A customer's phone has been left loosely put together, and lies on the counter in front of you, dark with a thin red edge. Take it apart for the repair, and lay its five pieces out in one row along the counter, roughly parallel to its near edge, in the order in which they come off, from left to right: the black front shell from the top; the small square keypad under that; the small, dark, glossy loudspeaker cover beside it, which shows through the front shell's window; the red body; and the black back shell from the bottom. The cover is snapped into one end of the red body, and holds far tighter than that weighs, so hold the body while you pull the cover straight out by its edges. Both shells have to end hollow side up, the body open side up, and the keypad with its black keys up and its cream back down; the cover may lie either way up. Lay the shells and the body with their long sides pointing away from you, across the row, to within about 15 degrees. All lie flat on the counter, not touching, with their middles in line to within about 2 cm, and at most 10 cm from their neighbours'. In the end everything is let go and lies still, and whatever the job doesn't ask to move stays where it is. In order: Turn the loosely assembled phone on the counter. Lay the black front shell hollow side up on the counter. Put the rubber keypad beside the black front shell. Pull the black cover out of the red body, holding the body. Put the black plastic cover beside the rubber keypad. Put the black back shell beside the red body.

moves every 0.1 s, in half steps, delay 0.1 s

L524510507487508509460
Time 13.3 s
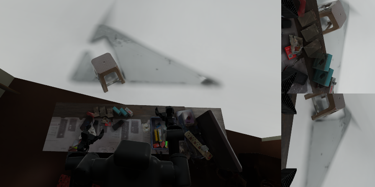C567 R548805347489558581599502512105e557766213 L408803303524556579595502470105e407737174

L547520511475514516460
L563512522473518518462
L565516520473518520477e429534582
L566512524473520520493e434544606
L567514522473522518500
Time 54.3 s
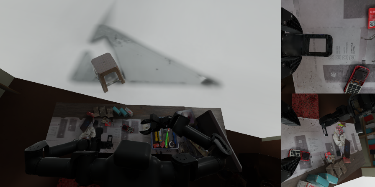C567 R498784294422562496511520597065e611725245 L429828266525597506597475494050e359707238

R514504499515490487500 L510542501495498518490
R512504497513492489500 L504536504497498516490
R510506497511494489500 L504532502497498514490e520558493
R508504498510494491500 L506526500497498512490e519552491
R508502500508496492500 L504522498497498510490
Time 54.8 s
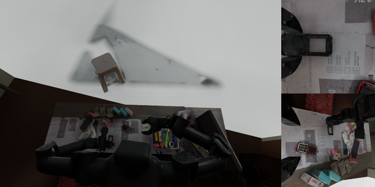C567 R501785295429571499505506600065e612723246 L429838267508600502600492496050e363722239

R506502500506496494500 L504518496496500508490
R504502502506496496500 L504516498498500506490
R506504500506496496500 L502514500498498506490
R504502498 L502510500
L504510502
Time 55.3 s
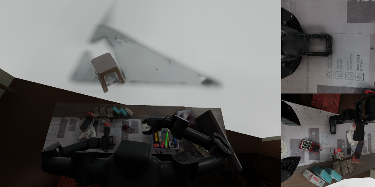C567 R503786295433574501503501600065e612722246 L429842266501600500600499498050e366729238

L502512500
L504508500
L504502500
hold
hold
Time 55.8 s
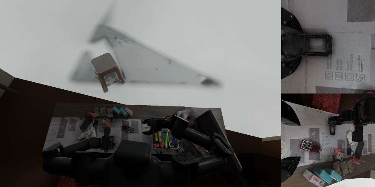C567 R503786295433574501502501600065e612722246 L429843266501600500600499498050e367730238

hold
L502500500500502500514
L502500500500502500512
L502500500500500500509
hold
hold
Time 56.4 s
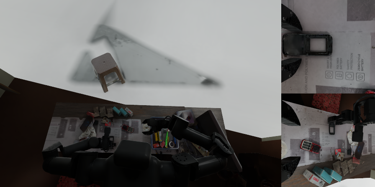C567 R503786295433574501502501600065e612722246 L429843266501600500600499497060e367730238

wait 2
L500480500
L500460500
L506446508500484500472
L513442513500468500472
L532462524500464500479
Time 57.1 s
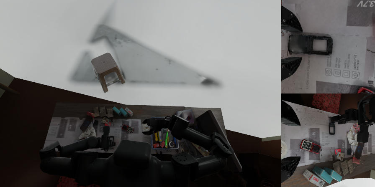C567 R503786295433574501502501600065e612722246 L430835267500600500600500506047e366728238

L544482533500464500492
L556494539502464498500
L553500541502464498500
L554504539500462498500
L552506539500462500500
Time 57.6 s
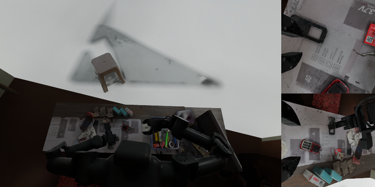C567 R503786295433574501502501600065e612722246 L441832276500600500593500538033e371737238

L555504541500462498500
L553504543500462498500
L551504545500462500500
L553504543500464500500
L553504543502464500500
